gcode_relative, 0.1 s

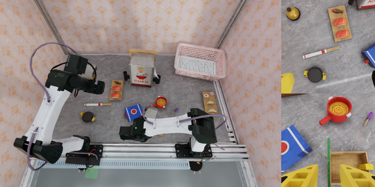R 140 -54 129, 67 -23 -71, -33 -94 0, 26. L 259 237 286, 47 -10 -88, -21 -98 0, 93. Camera -165 -1 939, 50 -1 -86, 0 -100 1

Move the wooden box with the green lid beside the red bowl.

T1 G91 G1 X5.0 Y1.1 Z-5.5 A0.4 B-0.2 C0.4 S25.1
